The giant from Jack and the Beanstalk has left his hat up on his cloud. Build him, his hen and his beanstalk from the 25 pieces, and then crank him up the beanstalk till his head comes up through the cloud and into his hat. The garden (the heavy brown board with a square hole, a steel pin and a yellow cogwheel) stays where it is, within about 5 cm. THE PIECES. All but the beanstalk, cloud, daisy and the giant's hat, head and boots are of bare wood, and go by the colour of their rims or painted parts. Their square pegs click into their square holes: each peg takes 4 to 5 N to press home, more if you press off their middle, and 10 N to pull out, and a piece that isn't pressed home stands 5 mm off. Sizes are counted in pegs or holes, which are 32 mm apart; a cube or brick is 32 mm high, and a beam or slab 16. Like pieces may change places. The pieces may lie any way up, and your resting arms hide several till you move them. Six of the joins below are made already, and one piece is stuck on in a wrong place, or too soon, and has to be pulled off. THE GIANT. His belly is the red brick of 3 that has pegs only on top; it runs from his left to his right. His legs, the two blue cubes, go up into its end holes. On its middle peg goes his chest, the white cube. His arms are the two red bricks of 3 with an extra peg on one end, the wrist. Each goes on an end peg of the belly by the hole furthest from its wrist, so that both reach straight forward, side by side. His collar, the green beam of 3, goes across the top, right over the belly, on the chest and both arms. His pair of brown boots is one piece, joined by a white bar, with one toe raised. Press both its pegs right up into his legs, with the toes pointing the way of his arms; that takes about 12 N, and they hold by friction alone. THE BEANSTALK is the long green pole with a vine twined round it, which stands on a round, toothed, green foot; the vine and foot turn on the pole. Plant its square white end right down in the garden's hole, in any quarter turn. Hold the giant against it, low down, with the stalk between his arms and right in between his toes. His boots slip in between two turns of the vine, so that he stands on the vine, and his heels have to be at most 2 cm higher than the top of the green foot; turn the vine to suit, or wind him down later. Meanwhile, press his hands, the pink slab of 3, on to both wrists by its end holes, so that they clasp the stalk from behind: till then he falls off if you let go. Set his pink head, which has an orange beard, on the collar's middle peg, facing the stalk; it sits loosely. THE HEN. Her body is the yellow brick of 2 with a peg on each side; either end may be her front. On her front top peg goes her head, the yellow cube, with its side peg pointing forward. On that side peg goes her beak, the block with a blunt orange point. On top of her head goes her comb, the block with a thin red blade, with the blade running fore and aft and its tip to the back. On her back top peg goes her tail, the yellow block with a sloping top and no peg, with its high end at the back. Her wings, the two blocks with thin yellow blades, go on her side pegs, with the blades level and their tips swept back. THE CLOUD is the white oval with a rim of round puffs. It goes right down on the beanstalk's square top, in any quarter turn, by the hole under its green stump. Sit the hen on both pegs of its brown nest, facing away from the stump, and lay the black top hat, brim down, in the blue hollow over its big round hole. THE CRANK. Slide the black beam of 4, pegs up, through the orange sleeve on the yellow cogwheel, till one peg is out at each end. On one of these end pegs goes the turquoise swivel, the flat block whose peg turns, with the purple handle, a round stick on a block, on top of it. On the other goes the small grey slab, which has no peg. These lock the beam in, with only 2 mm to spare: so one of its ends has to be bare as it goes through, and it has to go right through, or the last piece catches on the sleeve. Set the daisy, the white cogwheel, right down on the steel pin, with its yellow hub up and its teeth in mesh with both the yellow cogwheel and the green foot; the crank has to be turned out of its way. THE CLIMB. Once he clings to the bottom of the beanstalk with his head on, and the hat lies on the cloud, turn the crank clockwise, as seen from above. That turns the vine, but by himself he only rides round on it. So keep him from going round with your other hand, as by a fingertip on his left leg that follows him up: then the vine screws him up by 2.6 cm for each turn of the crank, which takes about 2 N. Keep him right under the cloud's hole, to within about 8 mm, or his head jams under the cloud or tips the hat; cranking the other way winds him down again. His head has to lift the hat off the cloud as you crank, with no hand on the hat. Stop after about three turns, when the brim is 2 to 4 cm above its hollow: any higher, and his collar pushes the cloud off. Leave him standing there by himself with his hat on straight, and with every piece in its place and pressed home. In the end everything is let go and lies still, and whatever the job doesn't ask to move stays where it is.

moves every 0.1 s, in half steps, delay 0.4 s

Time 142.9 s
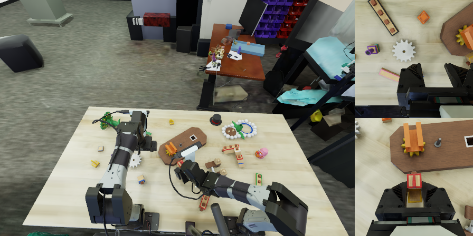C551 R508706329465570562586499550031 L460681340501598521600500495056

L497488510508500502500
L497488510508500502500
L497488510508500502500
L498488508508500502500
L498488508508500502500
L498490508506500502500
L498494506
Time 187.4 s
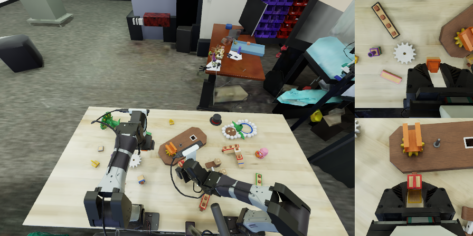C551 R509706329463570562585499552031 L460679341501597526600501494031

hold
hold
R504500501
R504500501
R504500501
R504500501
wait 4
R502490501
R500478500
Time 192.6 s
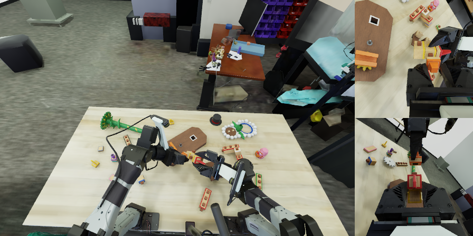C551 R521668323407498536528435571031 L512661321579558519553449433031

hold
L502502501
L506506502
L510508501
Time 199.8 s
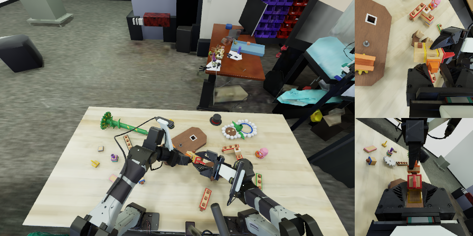C551 R522669323407499536529436572031 L516666322579559517553448433031

R499488498506498502490 L508494500
R495486495506496500490 L507492496
R496486493506496500490 L505492495
R496486493506496502490 L505492495
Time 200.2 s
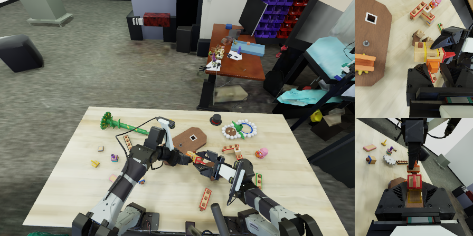C551 R522670324407500538530437572031 L517667323579559516553448433031

R496484493508496502490 L505492495
R496482493508496502490 L505490495
R496484493508496502490 L505490495
R496484493508496502490 L505490495
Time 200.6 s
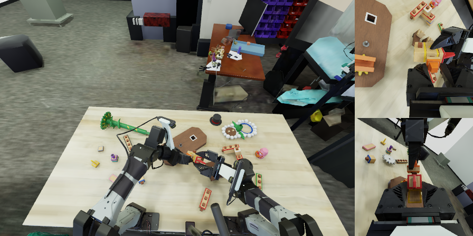C551 R522671324408500538530438572031 L517667323579560516553448434031

R496484493508496502490 L505490495
R496484493508496502490 L505490497
R496484493508496502490 L503492497
R496484493506496502490 L501496496
R497490495 L499498496
R499492498
R499492498
R499492498
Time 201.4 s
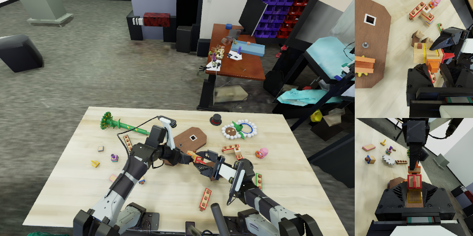C551 R522670324407499538530437571031 L518666323579560515552448433031

R499492498
R498492499
R498492499
R500492500
R500492500
R499492502
R501492502
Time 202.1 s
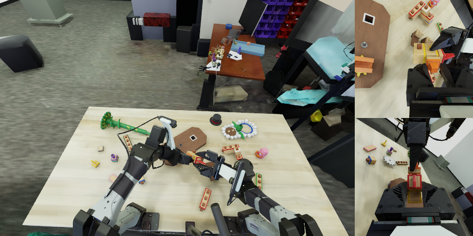C551 R522670323407499537529436572031 L518666322579560515552447433031

R501492502
R501492502
R499492502
R501492502
R497484495506496502490 L506504500502498499490
R493474490512492503490 L511512499505494497490
R488462478518486503490 L508514500504494499490
R482454468522482504490 L508518500
R483454470522482504490 L508518502
R481448465524480505490 L508522502498498501490
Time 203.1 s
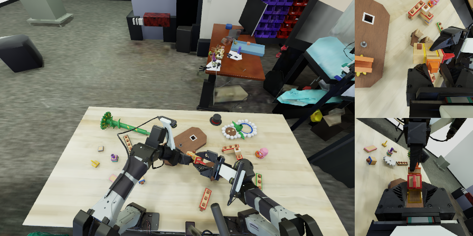C551 R522669323407499536529436571031 L518666322579560514552447433031

R478442459528476506490 L508526500
R478442459528476506490 L506526500
R476438454532474505490 L506530500496500501490
R474436451534472503490 L509534498493500502490
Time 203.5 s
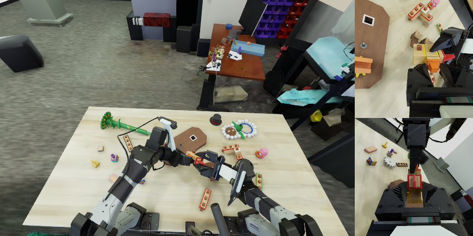C551 R522668323406498535528435571031 L518666322579559517553448432031

R473434447536470504490 L509538498493500502490
R472432444536470504490 L509538498493500504490
R471426442540468505490 L509542496491502504490
R469420439542466506490 L510544494491502504490
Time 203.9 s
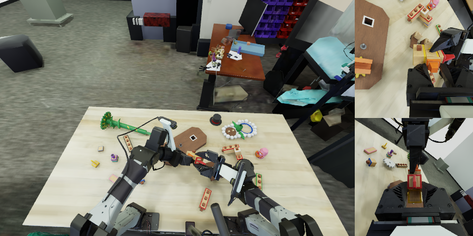C551 R522668323406497535529435571031 L519665322580558517552448432031

R469420439542466506490 L510546494490502506490
R469420439542466506490 L510546494490502506490
R469420439542466506490 L510546494490502506490
R469420439542466506490 L510546494490502506490
R469420439542466506490 L510546494490502506490
R469420439542466506490 L510546494490502506490
R469420439542466506490 L510546494490502506490
R469420439542466506490 L510546494490502506490
R469420439542466506490 L510546494490502506490
R469420439542466506490 L510546494490502506490
R469420439542466506490 L510546494490502506490
R486460469522484502490 L505522497495500503490
R502502501500500500490 L498498499500500500490
L499498498
L497498497
L497500497500500500521
L497502497500500500521
L498504491496502501525
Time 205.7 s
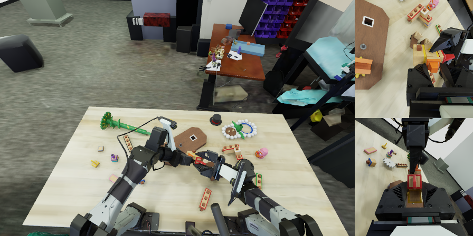C551 R522668323406497535529435571031 L519665322580558517552448432030

R502506501 L498504485494504500507
R503506505 L491504473489506501500
R503508505 L485502465487508501500
R506518510490506497490 L464490482489498503500
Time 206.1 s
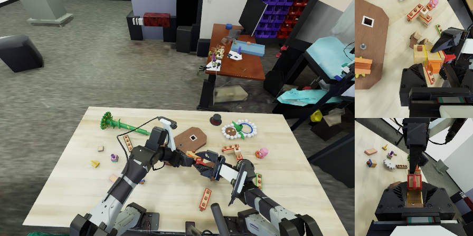C551 R521667322406496533528434570031 L519665321580558517552449432051

R508526517484510498490 L446478501491486504500
R514538533470518496490 L426478535488466507500
R520546547455528496490 L418488556481452509500
R528524564447538498490 L412510571466438511500
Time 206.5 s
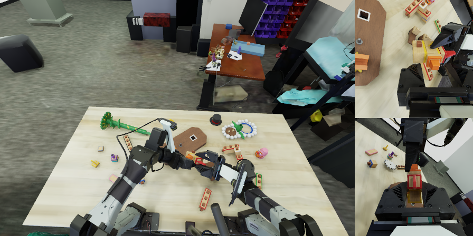C551 R521667321406496533527434570031 L517666318579560512551446433056

R533492576448544500490 L407532580451428511500
R541454576452548501490 L398548582442418509500
R546444567452550501490 L391552577440414508500
R555452547448550502490 L383550569443410505500
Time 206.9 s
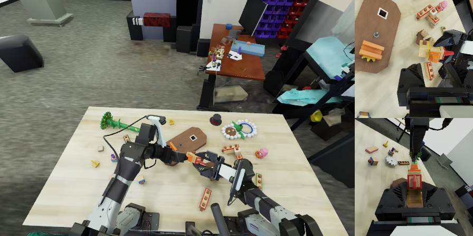C551 R522671324408502538530442576031 L506661325575562523563445445056

R560460531445550503490 L380546564445410503500
R572464516447554504490 L373548554448408502500
R581460508449560504490 L370548549448406502500
R599456511453570505490 L365550537448404500500
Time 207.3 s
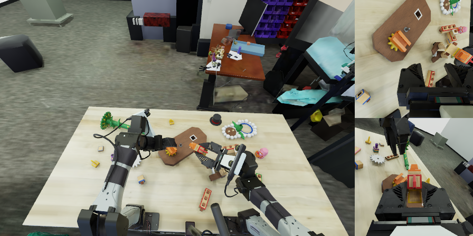C551 R527662334417508556547456576031 L492666339561572532578439488056

R612454517452578507490 L363550530448404500500
R620462532450584509490 L358552518451402499500
R624472541447586510490 L356554510451402499500
R603468548455576512490 L354554496453402497500
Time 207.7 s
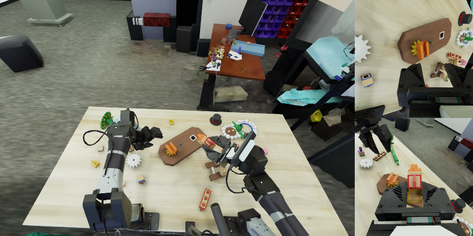C551 R536651337432518571566472570031 L473672349546581538573442536056

R585460547463566514490 L354554488453400497500
R557464533473548513490 L353554475455400498500
R536456520486534513490 L356556466455400498500
R521470506493520509490 L355556453455400498505
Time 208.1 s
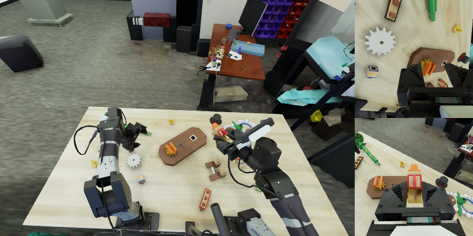C551 R550640343460531586588486546031 L452677355530588537545453576056

R515482500496512505490 L358556444455398498505
R513490497497510503490 L359556431456398500500
R511490499499508502490 L364556422456398500500
R510484501501506502490 L370556409457398498500
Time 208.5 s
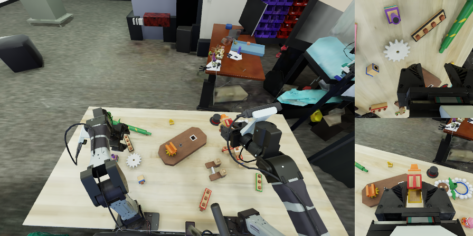C551 R557634350477540589596497527031 L430684355516594531503468595057

R508482500504506501490 L373556404459400499500
R508482500504506501490 L387556400461406497500
R508482500504506501490 L399554401464412496500
R508482500 L428544417470430496500
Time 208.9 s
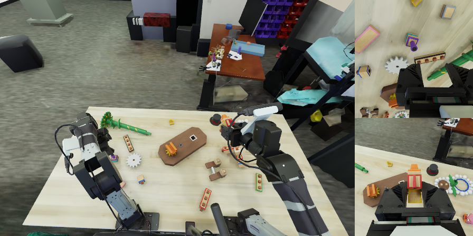C551 R558635349478542588597499525031 L408690350504598522457482589061

R508482502 L450536432474446495500
R508480500 L481526449479468494500
R506482500 L497518460483480495500
R504482499 L506516464483488495500
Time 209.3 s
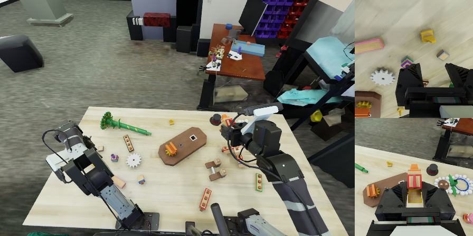C551 R558635350478542588597499524031 L388697340498599510423492563061

R504482499 L506516464483490495500
R504482501 L506516464483492495500
R504482501 L508516465483492495500
R504482499 L508516465483492495500
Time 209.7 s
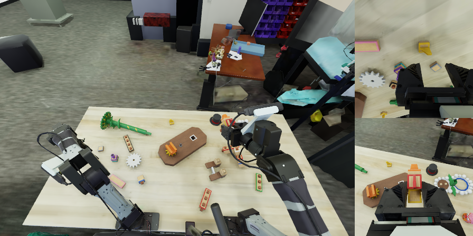C551 R558635350479542588597499523031 L383699337498600508414494551061

R504482499 L508516465483492495500
R504482501 L508516465483492495500
R504482499 L508516465483494495500
R504482501 L508516465483494495500
R504482501 L508516465483494495500
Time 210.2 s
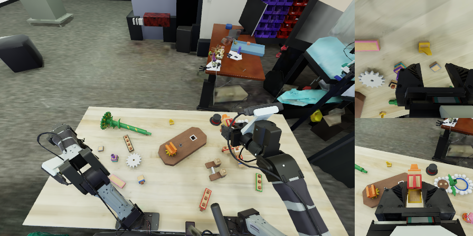C551 R558635350479542588597499523031 L383699337498600508414494550061

R504482499 L508516465483494495500
R504482499 L508516465485494496500
R504482501 L508516465485494496500
R504482501 L507516469485494494500
R504482501 L506516471487494494500
R504482499 L506516471487494494500
R504482499 L505514474488494497500
R504484501 L505514474488496497500
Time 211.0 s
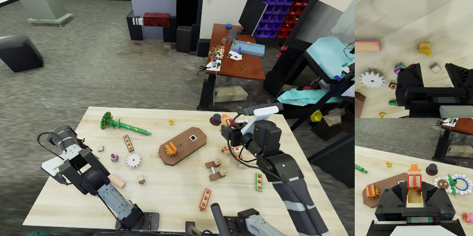C551 R558635350479542588597499523031 L383699336497600506414495550061

R502486501 L505514474489496495500
R502486501 L507514475489496495500
R502488501 L506514477489496495500
R502490501 L506514477489496495500
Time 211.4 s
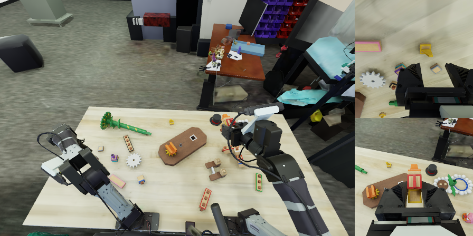C551 R559634350480542589597499523031 L383699336498600506413495550061

R502490501 L506514477489496495500
R502490501 L506514477489496495500
R502490501 L506522477489496495500
R502490501 L506530479490496497500
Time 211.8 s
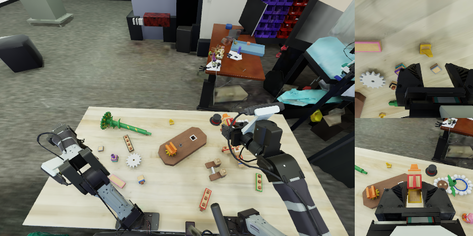C551 R559634350480541589597499523031 L383699336498600505413495549061

R502490501 L499540489496496501500
R502492501 L492550500499496504500
R502496501 L488552505503498505500
L486548506503498505500
L491540504
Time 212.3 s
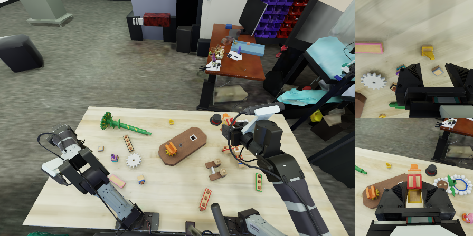C551 R559633350480541589597499523031 L383701334499600502413498549061

L494534498
L497530495498498501500
L502530492
L502530492
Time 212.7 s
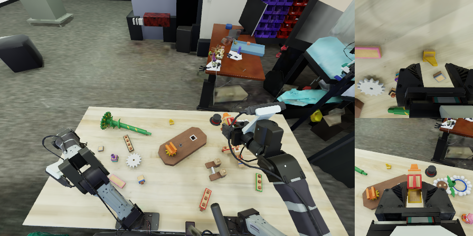C551 R559632350480540589597499522031 L383707334499600503413498548061

L502528492
L505526491496498499500
L505524491496498499500
L505524489
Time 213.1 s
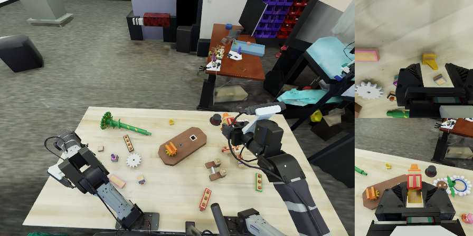C551 R559632350480541589598499522031 L383710334498600503412497548061

L505522489
L502518492
L502516492
L502514492
